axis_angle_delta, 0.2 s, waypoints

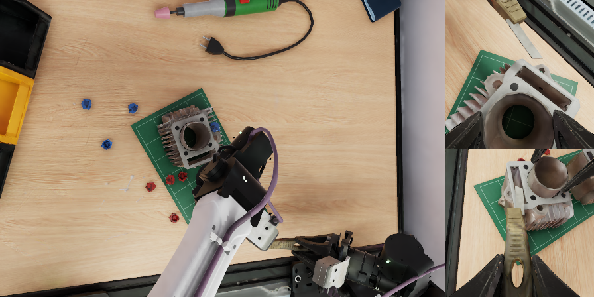R 111 -157 133, 23 68 -70, 96 -5 26, 23. L 174 -33 106, -48 -47 -74, -74 68 5, 54. Camera 306 207 714, 0 -33 -94, -2 -94 33

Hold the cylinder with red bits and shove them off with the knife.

right position: 0.2 0.1 0.4; rotation: 0.46 -0.87 -0.17 0.6; gripper: 1.2
left position: 0.1 -0.2 -0.1; rotation: -0.38 -0.92 -0.08 0.9; gripper: 4.3
